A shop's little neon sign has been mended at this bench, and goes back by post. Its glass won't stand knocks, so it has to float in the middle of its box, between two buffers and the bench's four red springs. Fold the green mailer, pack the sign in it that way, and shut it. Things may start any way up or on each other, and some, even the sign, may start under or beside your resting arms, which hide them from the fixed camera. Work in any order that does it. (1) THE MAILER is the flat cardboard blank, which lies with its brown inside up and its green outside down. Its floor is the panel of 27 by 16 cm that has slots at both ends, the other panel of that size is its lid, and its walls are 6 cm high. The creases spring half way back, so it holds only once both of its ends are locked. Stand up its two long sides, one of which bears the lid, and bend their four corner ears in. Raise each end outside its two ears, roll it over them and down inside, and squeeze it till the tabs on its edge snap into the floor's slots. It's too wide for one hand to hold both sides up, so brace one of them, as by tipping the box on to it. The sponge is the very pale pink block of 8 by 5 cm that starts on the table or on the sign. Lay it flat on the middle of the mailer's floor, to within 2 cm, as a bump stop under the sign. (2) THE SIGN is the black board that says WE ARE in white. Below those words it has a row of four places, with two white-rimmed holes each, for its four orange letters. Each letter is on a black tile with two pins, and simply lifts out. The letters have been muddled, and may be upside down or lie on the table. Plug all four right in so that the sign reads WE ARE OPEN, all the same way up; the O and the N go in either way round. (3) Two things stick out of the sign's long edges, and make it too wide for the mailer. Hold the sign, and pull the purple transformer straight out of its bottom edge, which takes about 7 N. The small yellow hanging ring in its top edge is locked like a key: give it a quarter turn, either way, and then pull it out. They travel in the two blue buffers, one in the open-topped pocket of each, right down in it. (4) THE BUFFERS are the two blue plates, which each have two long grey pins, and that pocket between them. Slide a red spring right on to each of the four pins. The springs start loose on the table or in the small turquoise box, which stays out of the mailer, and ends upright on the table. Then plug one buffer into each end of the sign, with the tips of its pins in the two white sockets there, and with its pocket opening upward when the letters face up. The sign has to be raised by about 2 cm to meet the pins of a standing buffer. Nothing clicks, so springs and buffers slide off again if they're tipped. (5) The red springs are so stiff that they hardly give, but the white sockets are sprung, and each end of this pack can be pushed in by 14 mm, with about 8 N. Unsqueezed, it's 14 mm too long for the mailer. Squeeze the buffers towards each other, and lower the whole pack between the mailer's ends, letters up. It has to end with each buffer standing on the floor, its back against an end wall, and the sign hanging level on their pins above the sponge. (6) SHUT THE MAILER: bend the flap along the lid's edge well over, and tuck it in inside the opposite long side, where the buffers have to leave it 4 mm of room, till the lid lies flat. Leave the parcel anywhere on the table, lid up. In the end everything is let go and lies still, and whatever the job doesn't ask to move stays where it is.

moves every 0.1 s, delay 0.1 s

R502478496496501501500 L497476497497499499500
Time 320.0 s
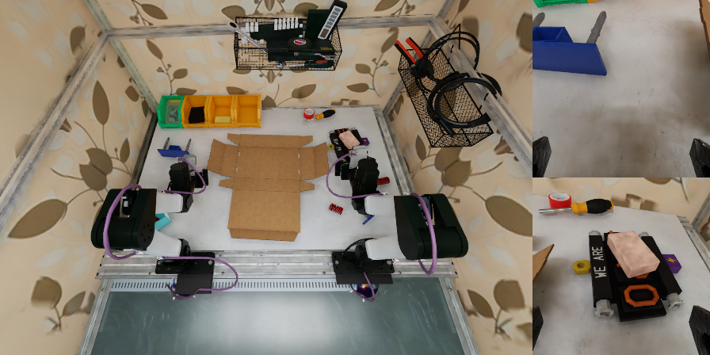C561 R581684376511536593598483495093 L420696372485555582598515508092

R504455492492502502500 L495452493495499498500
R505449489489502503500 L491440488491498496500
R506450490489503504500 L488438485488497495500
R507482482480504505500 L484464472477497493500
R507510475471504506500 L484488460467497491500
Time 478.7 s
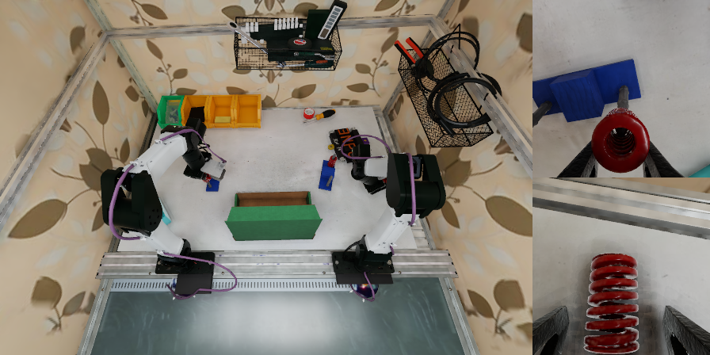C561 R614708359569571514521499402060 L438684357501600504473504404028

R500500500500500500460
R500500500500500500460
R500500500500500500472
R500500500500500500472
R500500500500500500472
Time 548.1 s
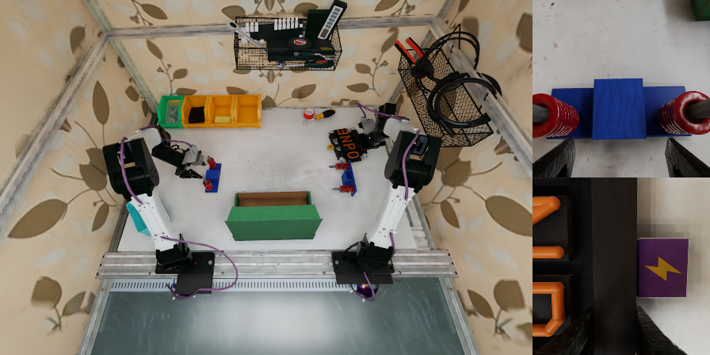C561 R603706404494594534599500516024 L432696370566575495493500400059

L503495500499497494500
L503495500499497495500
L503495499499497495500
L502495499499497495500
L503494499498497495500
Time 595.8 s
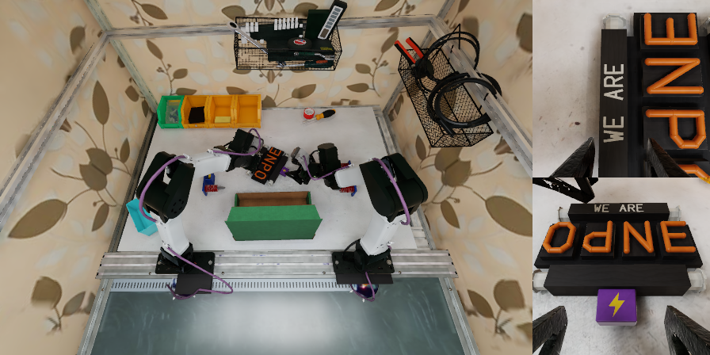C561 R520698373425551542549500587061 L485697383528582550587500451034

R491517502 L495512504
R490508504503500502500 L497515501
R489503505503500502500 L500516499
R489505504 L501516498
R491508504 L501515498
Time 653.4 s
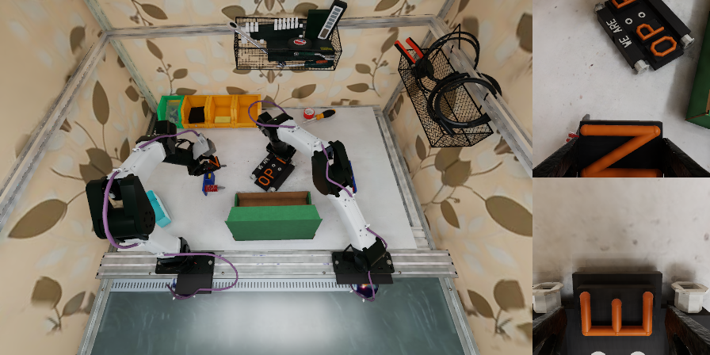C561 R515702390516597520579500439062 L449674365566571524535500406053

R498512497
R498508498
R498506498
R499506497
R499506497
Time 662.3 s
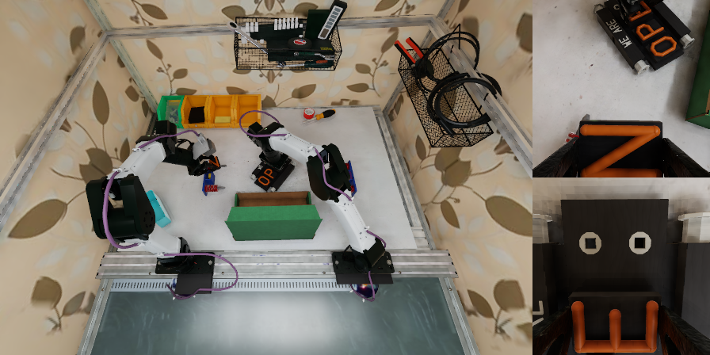C561 R508704381515597519579499439053 L449674365566571524535500406053

R500509502
R500509502
R500509502
R500509502
R500509502
R500509502
R500509502
R500509502
R500509502
R500509502
R503514501500500499500
R505517499498501498500
R503514499497500498500
R501510499497500498500
R502510497
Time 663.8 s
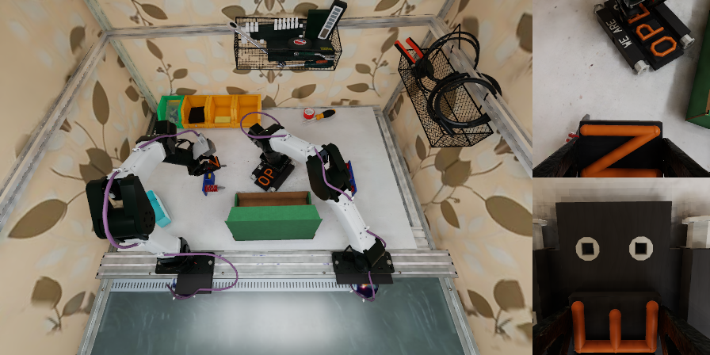C561 R508706381515597519579500439053 L449674365566571524535500406053

R503510494
R501505497499500499500
R499501500501500499500
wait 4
R499501500500500499514
R500501501500500499509
R501492501500500499506
R501483500
R501474500
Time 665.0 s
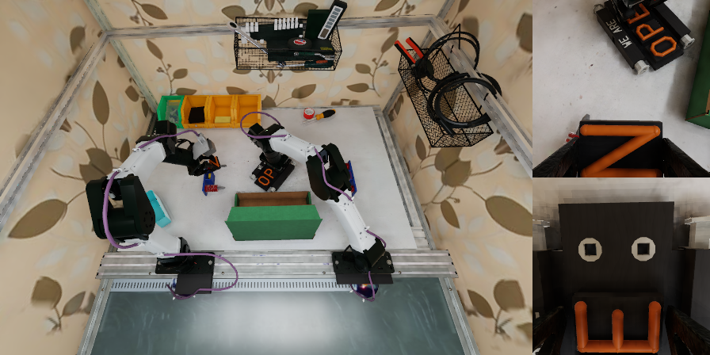C561 R508706382515597520579501439062 L449674365566571524535500406053

R500465500
R521470494495484496500
R542477487490469492500
R559481480486455489500 L522507508495496504500
R563473484486448493500 L545513515491493508500
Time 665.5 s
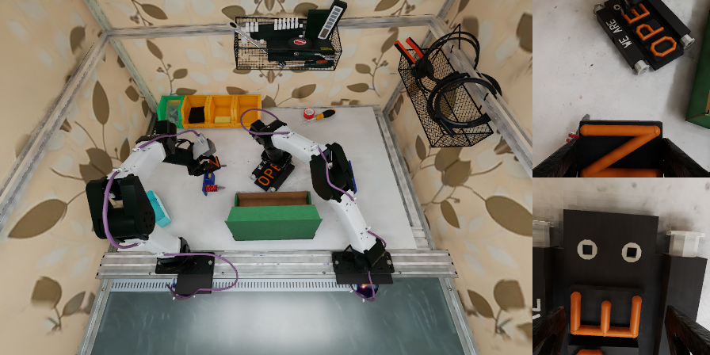C561 R513702380517597517586493449062 L450674365566571524535499406053

R556466489488443498500 L563518523488488511500
R550468488488439500500 L566520532489483514500
R547473486487437500500 L559517542493476514500
R547478484487436501500 L556514547496472514500
R549480483487435502500 L555514548499470512500
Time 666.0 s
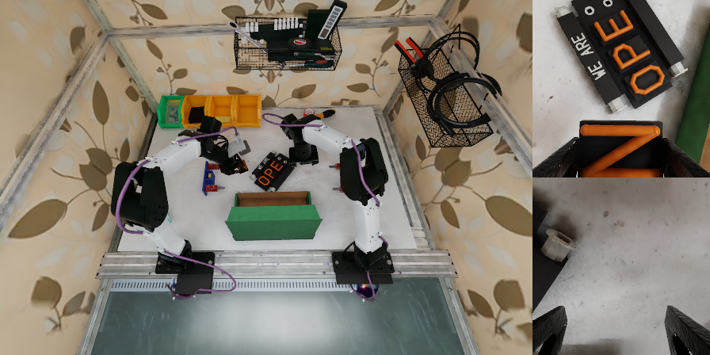C561 R538695374516598508598483508062 L477682367555582513538489408053

R550480482488435503500 L557513548502469510500
R549478483490434505500 L559512546505469507500
R548478483491434507500 L560511546507468505500
R547479482492433508500 L560509547509467502500
R547480481493433508500 L561508549511467500500
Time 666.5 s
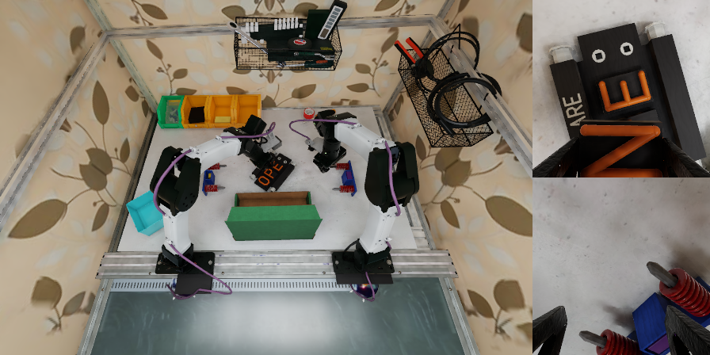C561 R561691368511599502572490569062 L502691377540589522562492422053

R547481480494432509500 L542517542510473499500
R547481480495432510500 L523527535509480498500
R529497485495447508500 L503519526508486498500
R510512488496463507500 L496507525508489499500
R494517491496477506500 L494502521507492500500
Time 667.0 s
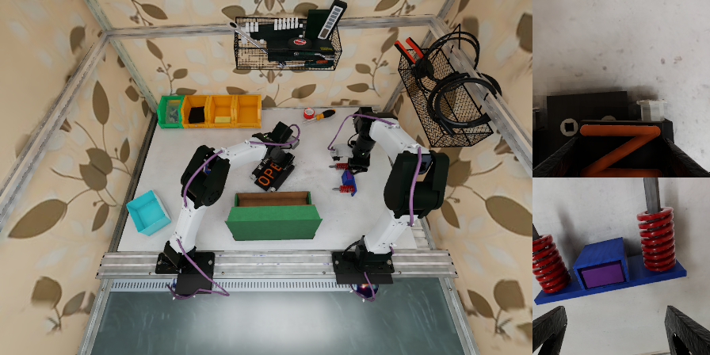C561 R582687365505600501518498598062 L518700384535588532575495434053

R487515496498485506500 L493501518506493500500
R489506501500491506500 L494500517506494500500
R489504500499493505500 L494499516506494500500
R489503497498495505500 L493499516505495501500
R490503496497496505500 L493500515505495501500
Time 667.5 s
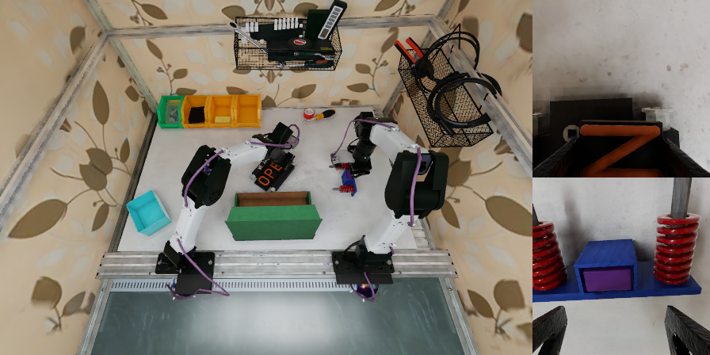C561 R583691364504600501505499600062 L518701385535587534576495436053

R490503495497496505500 L493500514505495501500
R490503495497496505500 L493499514505495501500
R490503495497496505500 L493499514505495501500
R490502495497496505500 L493500514505495501500
R490502494497496505500 L493499514505495501500
R490502494497496505500 L492500515505495501500
R490502494496496505500 L493499514505495501500
R490502494497496505500 L493500514505495501500
R490501495497497505500 L493500514505495501500
R490502495497497505500 L492499515505495501500
R490501495497497505500 L492500514505495501500
R490501495497497505500 L493499514505495501500
R490501494497497505500 L493500514505495501500
R490501494497497505500 L493499514505495501500
R490501495497497505500 L493499515505495501500
R490501495497497505500 L493499514505495501500
R490501495497497505500 L493499514505495501500
R490501495497497505500 L493499514505495501500
R490501495497497505500 L493499514505495501500
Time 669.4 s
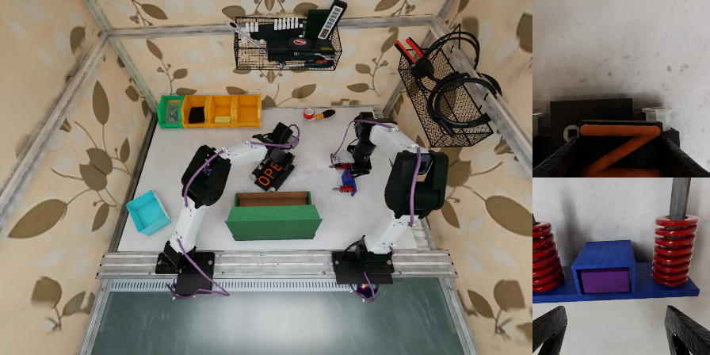C561 R583691364504600502504498600062 L518701385535587534576495436053

R491501495497497504500 L493499515505495501500
R493501495497497503500 L493500513504495501500
R496501495497498502500 L494501510503496500500
R498501495497499501500 L496501507502497500500
R499500495497499501500 L498501506
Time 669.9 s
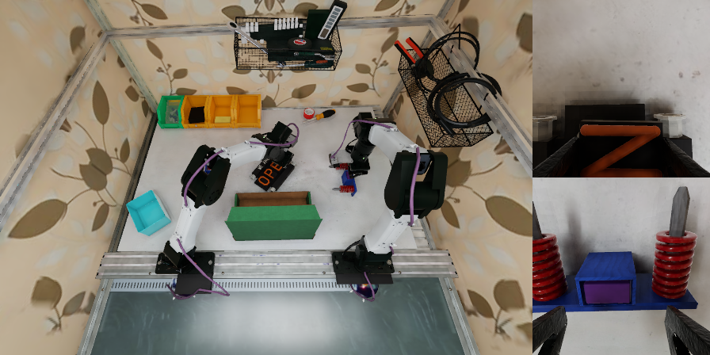C561 R580692364500600502502498600062 L517700387533586538578497438053

R500500495 L498501505
R500500495 L498501505
R500500496 L498501505
R500500496 L498501505
R500500496 L498501505
R500500496 L498501504
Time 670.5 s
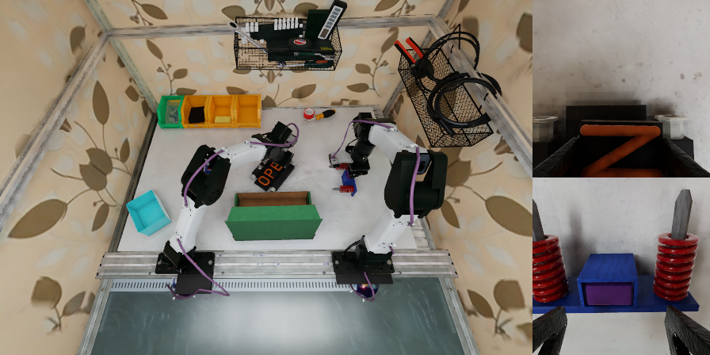C561 R580692364499600501502499600062 L517700388533586538578497438053

R500500496 L498501503
R500500496 L499500502
R500500497
R500499498
hold
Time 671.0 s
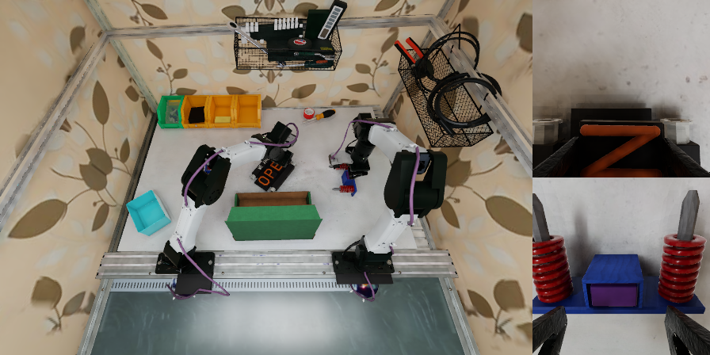C561 R580692363499600499501501600062 L517701389533586539579498439053

R501498501
R501498501
R501498502
R501498502 L498501502
R501498502 L495502503500499500500
R501498502 L493503505
R501498502 L493503505500498500500
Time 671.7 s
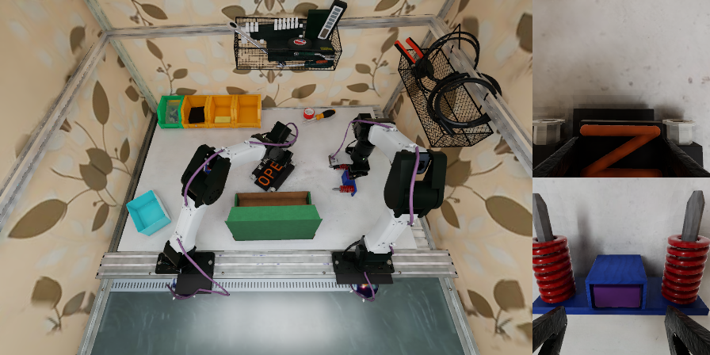C561 R580692363499600498501502600062 L516701389532586540580498439053

R501498502 L495503503
R501498502 L498502500
R500498502
R500498502
R500498502
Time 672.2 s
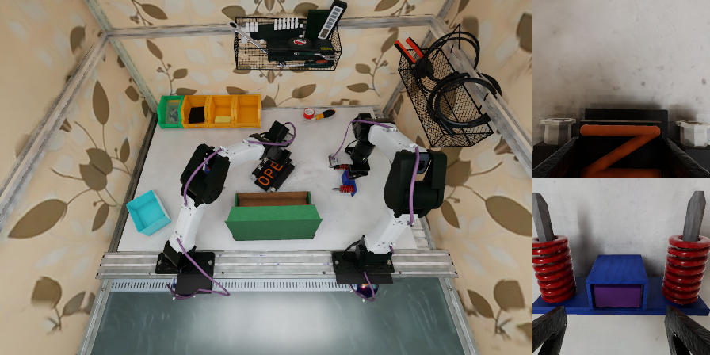C561 R580692363499600498501502600062 L514702390532586540581498441053

R500498502
R500498502
R500498502
R500498502
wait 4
L503499498
L505499496500502500500
L506499496
L505499496
L504499497
L503499498
L503499498
L503499498
L503499498
L503499498
L502499498
L502499499
L502499499
hold
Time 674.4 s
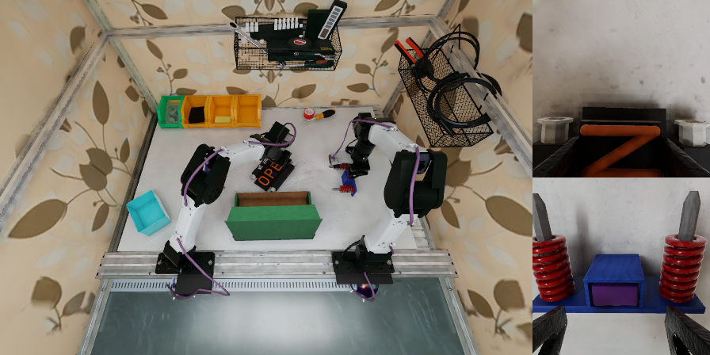C561 R580692363499600499501501600062 L515702390532586540580498441053

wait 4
L501502500
L500505500
L500506500
L500509500
L500512500
L499513500
L499513499
L499510499
L499507500
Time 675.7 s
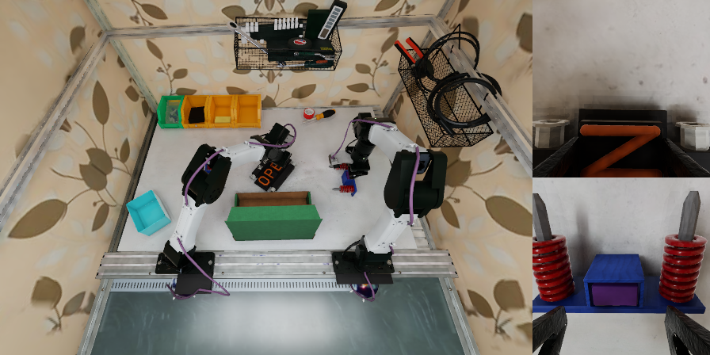C561 R580692363499600499501501600062 L515703390532586540580498441053

L499507500
L499507500
L499507500
L499507500
L499507500
L499507500
L499506500
L499506500
L499504499
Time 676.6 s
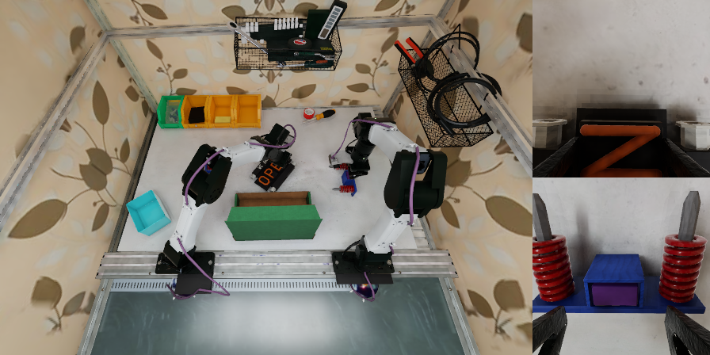C561 R580692363499600499501501600062 L515704390532586541580498440053

L499502499
L498502499
L498502499
L499502499
L498502499
L498502499
L498502499
L498502499
L498502499
L499502499
L499502499500500501514
L499502499500500501508
L499501499499500501506
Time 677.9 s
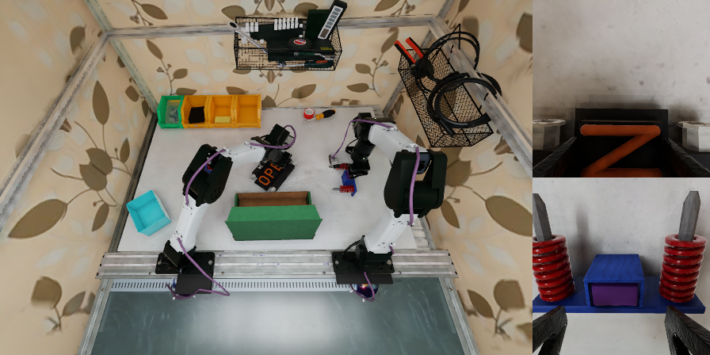C561 R580692363499600499501501600062 L515705390532586541580498440059

hold
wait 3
L499489499
L499480499
L499470499
L501461500
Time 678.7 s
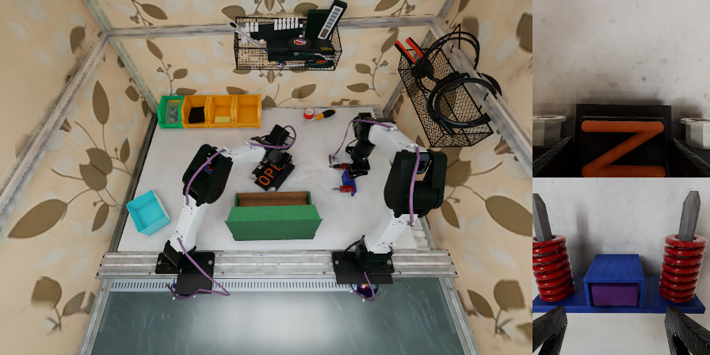C561 R580692363499600499501501600062 L514705389530587540580499441061

L489460495503500498500
L476460490504500497500
L467462485505500496500
L464458487508500494500
L464456493510500492500
